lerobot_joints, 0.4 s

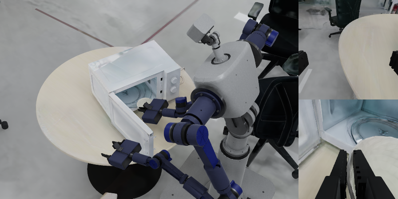R joints -53 109 25 -80 -62 71 61, 443 77 111, 92 3 -39, 9 -99 14, 6. L joints 90 92 -80 -124 22 26 -17, 382 435 182, 95 0 -32, 0 -100 1, 82. Camera -456 1331 1802, 38 -57 -72, -83 -56 0
{"right_j1.pos": -53.4, "right_j2.pos": 109.0, "right_j3.pos": 24.7, "right_j4.pos": -79.9, "right_j5.pos": -61.9, "right_j6.pos": 71.5, "right_j7.pos": 60.9, "right_grip.pos": 7, "left_j1.pos": 89.6, "left_j2.pos": 92.2, "left_j3.pos": -80.0, "left_j4.pos": -124.0, "left_j5.pos": 22.2, "left_j6.pos": 25.9, "left_j7.pos": -16.6, "left_grip.pos": 99}

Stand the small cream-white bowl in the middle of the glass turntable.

{"right_j1.pos": -47.6, "right_j2.pos": 109.4, "right_j3.pos": 32.9, "right_j4.pos": -74.5, "right_j5.pos": -60.2, "right_j6.pos": 69.4, "right_j7.pos": 62.3, "right_grip.pos": 0, "left_j1.pos": 89.6, "left_j2.pos": 92.2, "left_j3.pos": -80.0, "left_j4.pos": -124.0, "left_j5.pos": 22.2, "left_j6.pos": 25.9, "left_j7.pos": -16.6, "left_grip.pos": 99}
